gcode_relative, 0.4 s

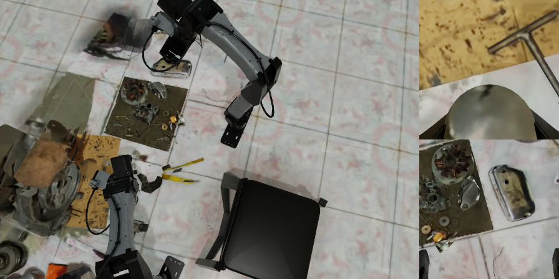R 271 -379 291, 43 -1 -90, -4 -100 0, 98. L 288 106 67, 45 15 -88, 11 -99 -11, 54. Camera -60 79 1076, 12 -27 -96, -91 -41 0

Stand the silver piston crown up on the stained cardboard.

T2 G91 G1 X17.5 Y46.9 Z3.8 A0.7 B-17.2 C1.1 S12.9
